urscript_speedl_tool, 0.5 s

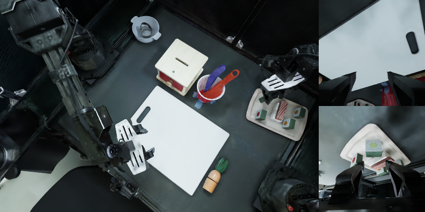R 430 642 182, 13 92 -36, 94 0 34, 50. L -46 583 24, 35 92 17, -41 -1 91, 51. Camera 703, -2 97 24, 100 2 0

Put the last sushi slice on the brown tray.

speedl(in_tool([-0.119, 0.076, 0.008, -0.01, 0.02, -0.05]), a=5) # right
rq_move(58) # right
speedl(in_tool([0.000, 0.000, 0.000, 0.00, 0.00, 0.00]), a=5) # left
rq_move(53) # left
